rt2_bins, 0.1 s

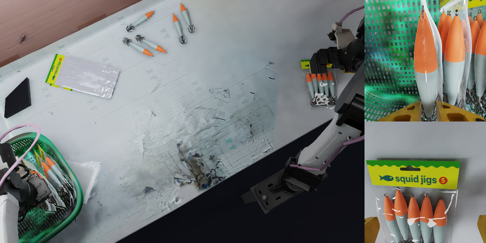R 217 -585 44, 9 12 -99, -42 -90 -15, 93. L 286 299 100, 2 7 -100, 14 -99 -7, 13. Camera 58 3 1059, 22 -12 -97, -49 -87 0

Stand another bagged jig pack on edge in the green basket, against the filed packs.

0 128 128 128 129 128 128 0 128 125 128 131 128 129 255
